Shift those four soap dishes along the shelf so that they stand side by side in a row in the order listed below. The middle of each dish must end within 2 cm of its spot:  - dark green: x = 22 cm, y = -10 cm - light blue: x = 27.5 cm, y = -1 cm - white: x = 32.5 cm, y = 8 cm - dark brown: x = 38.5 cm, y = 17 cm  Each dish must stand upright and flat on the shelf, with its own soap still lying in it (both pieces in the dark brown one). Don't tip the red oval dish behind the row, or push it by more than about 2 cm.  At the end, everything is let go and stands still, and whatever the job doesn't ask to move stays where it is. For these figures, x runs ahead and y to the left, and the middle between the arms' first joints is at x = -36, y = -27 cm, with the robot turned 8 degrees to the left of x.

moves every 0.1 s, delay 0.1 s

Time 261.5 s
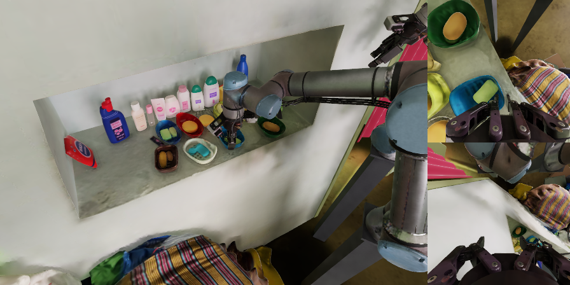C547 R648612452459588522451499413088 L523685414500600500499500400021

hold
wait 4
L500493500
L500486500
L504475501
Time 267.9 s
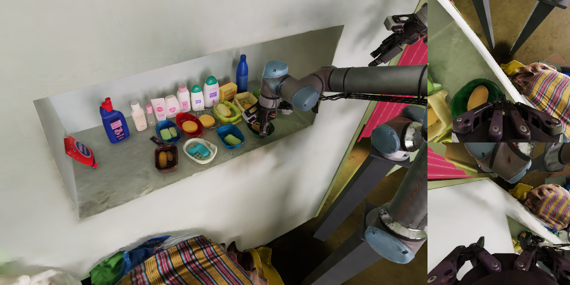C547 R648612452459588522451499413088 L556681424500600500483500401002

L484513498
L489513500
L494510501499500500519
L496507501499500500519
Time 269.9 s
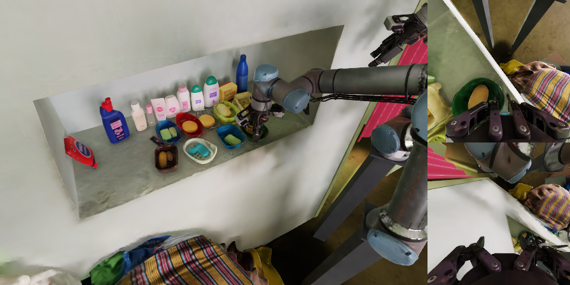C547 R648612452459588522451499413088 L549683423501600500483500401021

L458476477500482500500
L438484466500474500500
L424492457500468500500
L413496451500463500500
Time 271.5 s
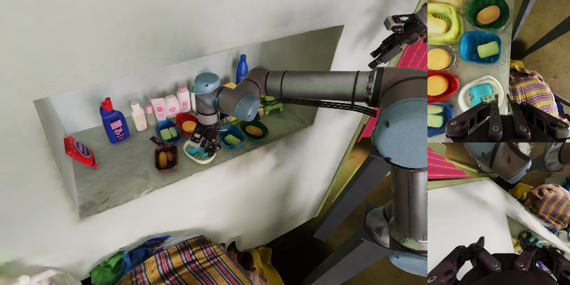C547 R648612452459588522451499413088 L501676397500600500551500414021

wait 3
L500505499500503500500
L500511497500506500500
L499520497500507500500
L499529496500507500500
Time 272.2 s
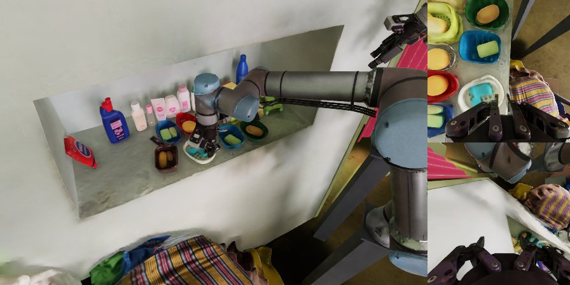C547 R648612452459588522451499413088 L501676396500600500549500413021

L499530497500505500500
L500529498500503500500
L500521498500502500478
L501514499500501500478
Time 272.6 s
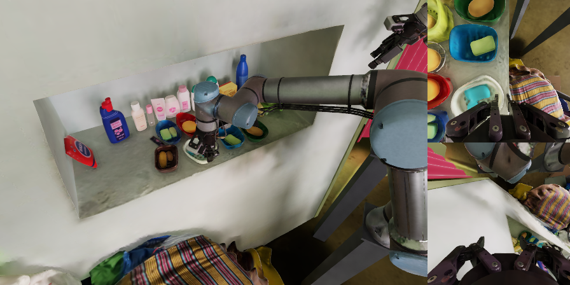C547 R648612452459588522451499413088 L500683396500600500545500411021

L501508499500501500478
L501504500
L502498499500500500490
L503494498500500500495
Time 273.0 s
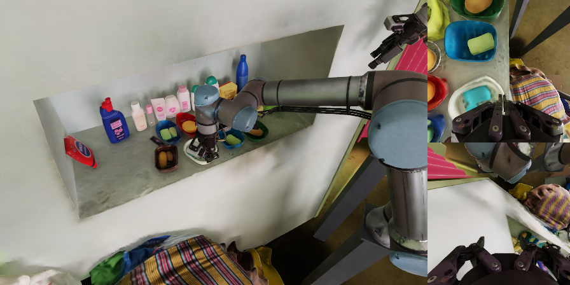C547 R648612452459588522451499413088 L500685396500600500545500411004

L504489497500500500495
L505485496500500500495
L504486497
L503490498
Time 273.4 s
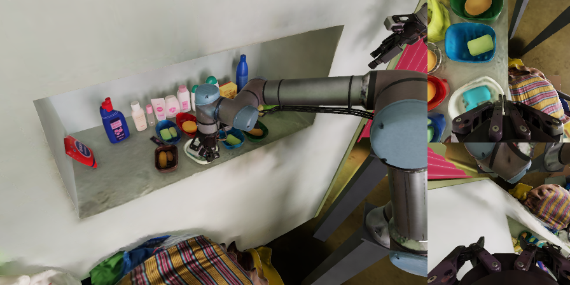C547 R648612452459588522451499413088 L501684395500600500545500411004

L502493499
L501495499
L500497500
L500498500
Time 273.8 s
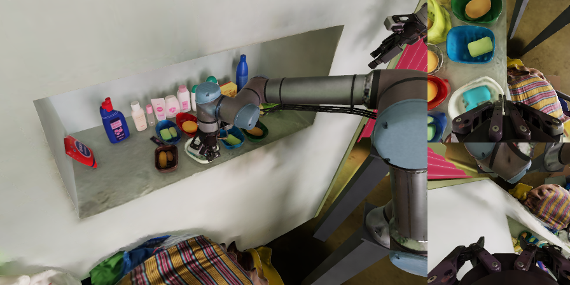C547 R648612452459588522451499413088 L502682395500600500545500411004

hold
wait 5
L500500500500503500495
L500500501500507500495
L501500502500514500495
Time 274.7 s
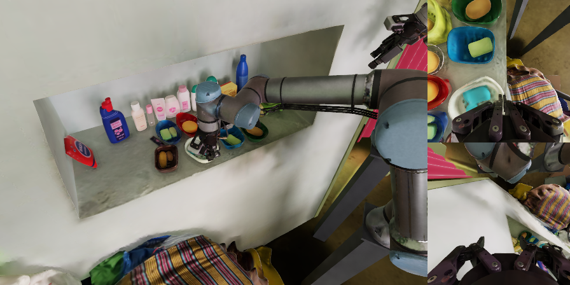C547 R648612452459588522451499413088 L502681395500600500544500410004

L501500504500521500495
L501500505500527500495
L502500506500531500495
L502502507500531500495
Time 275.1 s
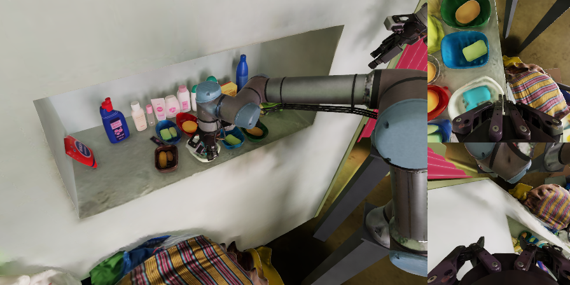C547 R648612452459588522451499413088 L502681395500600500530500405004

L502504508500530500495
L502509509499523500495
L502513510499517500495
L502515509499510500495
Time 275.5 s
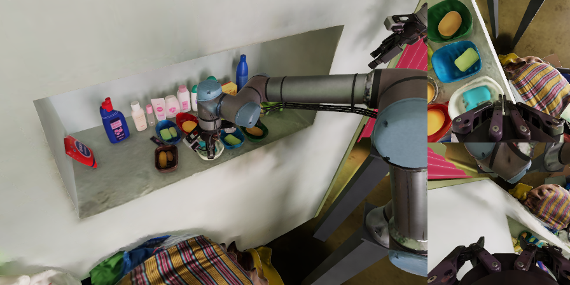C547 R648612452459588522451499413088 L502682397500600500506500400004

L502515508499506500495
L501512506500503500517
L501509504500502499517
L501507502500501499517
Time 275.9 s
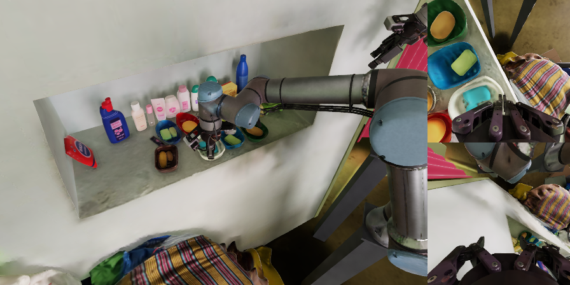C547 R648612452459588522451499413088 L503685399500600500499500400004

L501505502500500499517
L501504501500500499508
L500503501
L500502501
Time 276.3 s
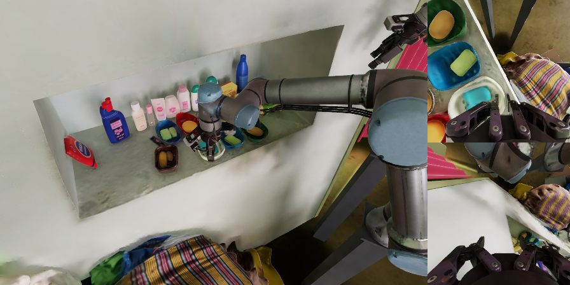C547 R648612452459588522451499413088 L503686399500600500499500400021

hold
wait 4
L500492500
L500484499
L495473497500499501500
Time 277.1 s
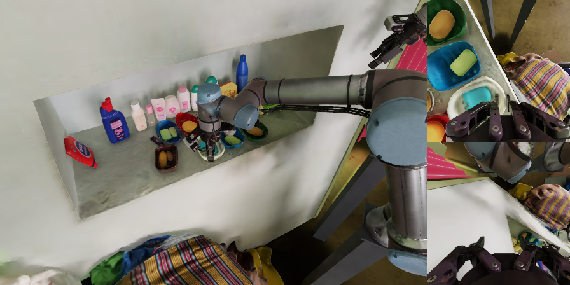C547 R648612452459588522451499413088 L503686399501600500499500400021

L489463495500498501500
L471466488500494501500
L454473480500490501500
L435482473500486500500
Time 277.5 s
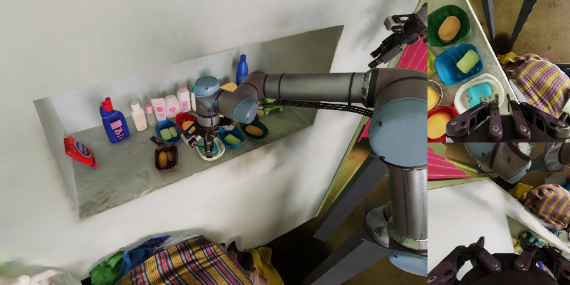C547 R648612452459588522451499413088 L500679399500600500501500400021

L421492467500483500500
L415496464500482500500
L414498463500482500500
L427500468500485500505
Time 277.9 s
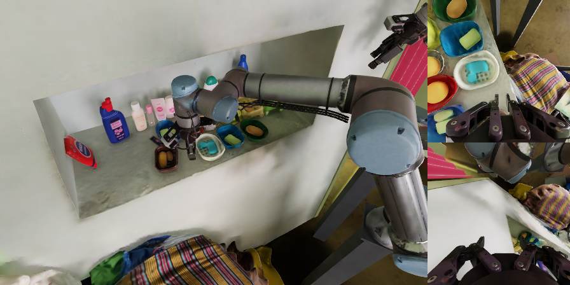C547 R648612452459588522451499413088 L482676392500600500514500401021

L439500473500487500505
L459501481500491500505
L475501488500495500505
L487501493
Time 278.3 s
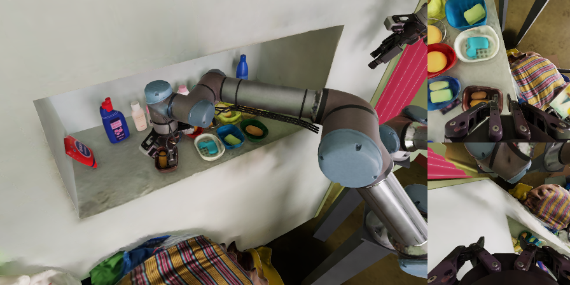C547 R648612452459588522451499413088 L467675386500600500525500403025

L494500496
L497500498
L499500498
hold
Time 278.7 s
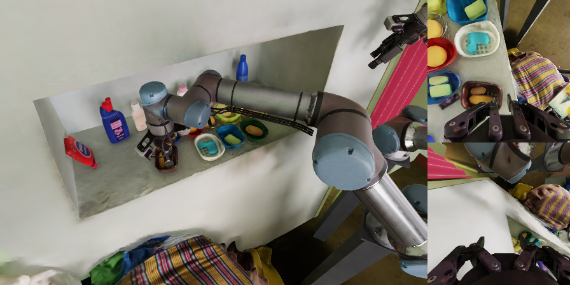C547 R648612452459588522451499413088 L465676384500600500526500403026

hold
hold
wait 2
L501505501
L502510502
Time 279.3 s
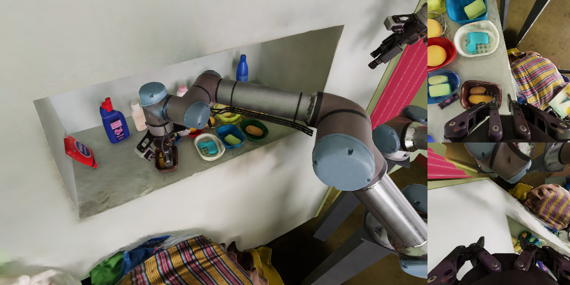C547 R648612452459588522451499413088 L464676384500600500526500403026

L502519502
L502526502500501500500
L502527502
L501526502
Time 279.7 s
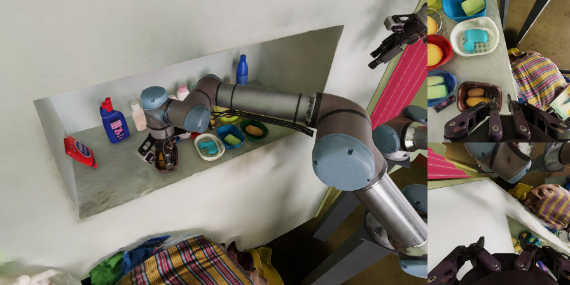C547 R648612452459588522451499413088 L465680384500600500526500403026

L501520502500501500473
L500514501500501500473
L500509501500500500473
L500504501
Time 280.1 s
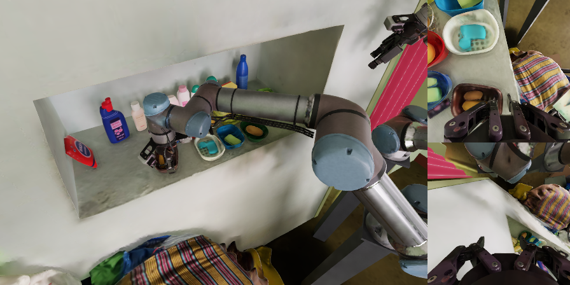C547 R648612452459588522451499413088 L465685384500600500525500403020

L502498502500500500485
L503493502
L505489503
L506485503
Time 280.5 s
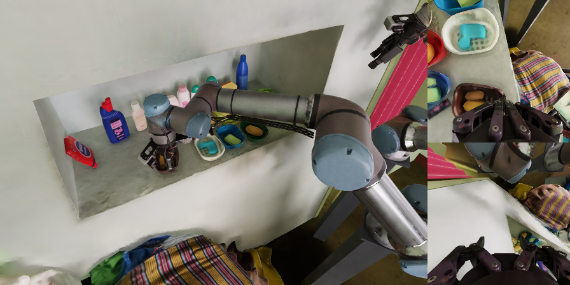C547 R648612452459588522451499413088 L465685384500600500525500403002

L504485503
L503488502
L502492502
L500493501
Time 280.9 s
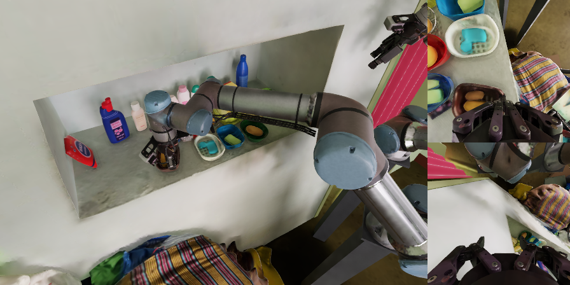C547 R648612452459588522451499413088 L466683385501600500525500403002

L500495501
L500495501
L500496501
L500497501
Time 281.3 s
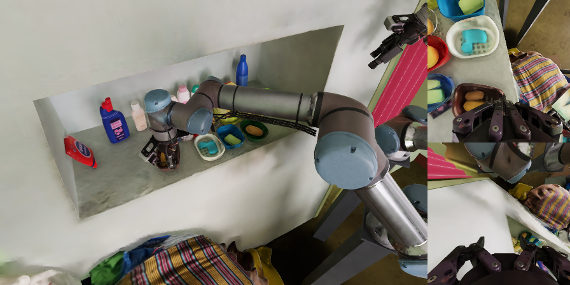C547 R648612452459588522451499413088 L467682385500600500525500403002

hold
hold
hold
hold
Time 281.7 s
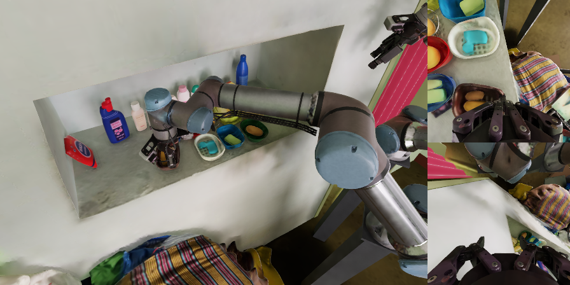C547 R648612452459588522451499413088 L467681385500600500525500403002

hold
L504501502500497500497
L509501504500495500497
L520501509500489500497
L529501513500485500497
L537501517500480500497
L543501519500477500497
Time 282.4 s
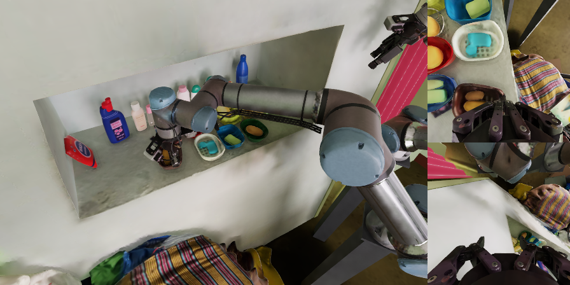C547 R648612452459588522451499413088 L469681387500600500531500405002

L543504520500478500497
L541507520500479500497
L532510518500484500497
L523513515500489500497
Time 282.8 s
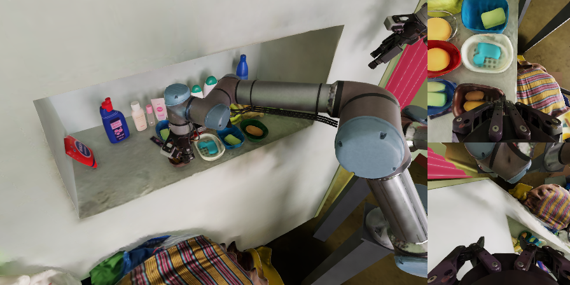C547 R648612452459588522451499413088 L480682392500600500549500413002

L515513511500494500497
L509512508500497500497
L506509505500499499519
L503507503500499499519
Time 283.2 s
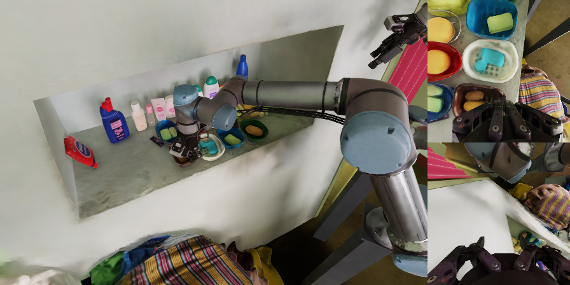C547 R648612452459588522451499413088 L485684395500600500555500417002

L502504502500500499519
L501504501500500500519
L501504500500500500510
L501504500
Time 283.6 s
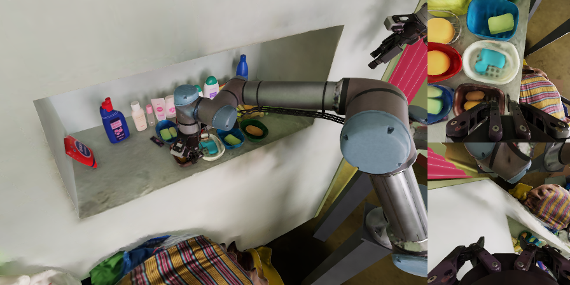C547 R648612452459588522451499413088 L485685395500600500556500417021

L501503500
hold
hold
hold
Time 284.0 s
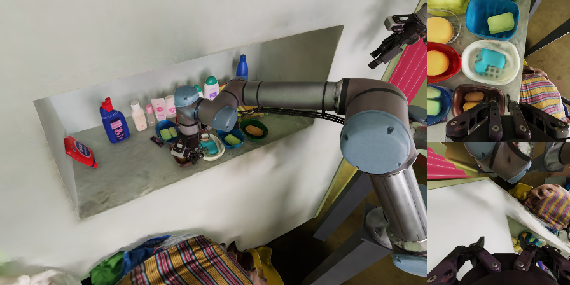C547 R648612452459588522451499413088 L485686396500600500556500417021

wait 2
L500492500
L500484500
L504470498
L508456497501500501500
L523453491504500502511
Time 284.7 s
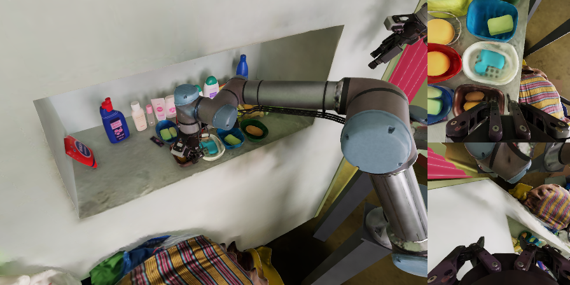C547 R648612452459588522451499413088 L486683395500600500556500417021

L538455485506500503511
L558462478509500505524
L573468471511500506524
L586471466513500507530
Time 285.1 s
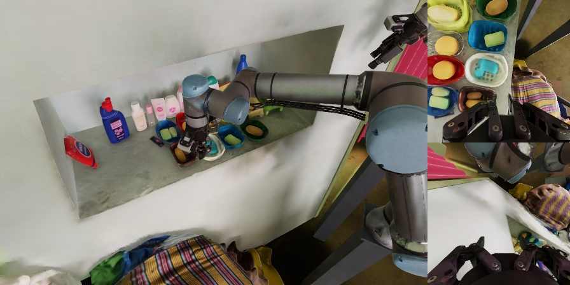C547 R648612452459588522451499413088 L492674393499600503556503417030

L595473463515500508528
L599474461515500508531
L601475461516500508528
L595477463515500507527
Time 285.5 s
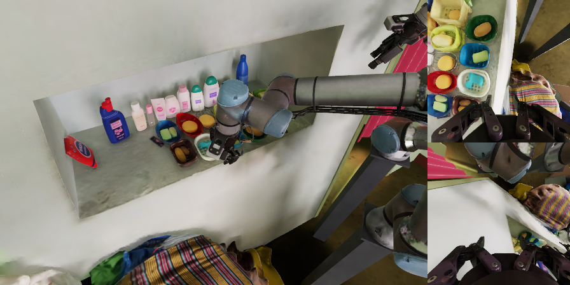C547 R648612452459588522451499413088 L516666384492598516555517418058

L588479466514500507523
L571483473511500506517
L556487479508500505514
L537491486505500503506
